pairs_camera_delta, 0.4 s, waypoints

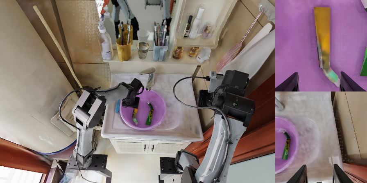R 285 26 613, 9 -6 99, 99 12 -8, 31. L -36 94 958, 9 43 90, 97 16 -17, 50. Camera 873, -1 -57 -82

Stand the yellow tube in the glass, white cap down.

R: position x=+0 y=+15 z=-5 rotation rx=-0.9 ry=-0.1 rz=-1.1 grip=+1 | L: position x=+11 y=+12 z=+11 rotation rx=-0.8 ry=-0.1 rz=+0.6 grip=+1
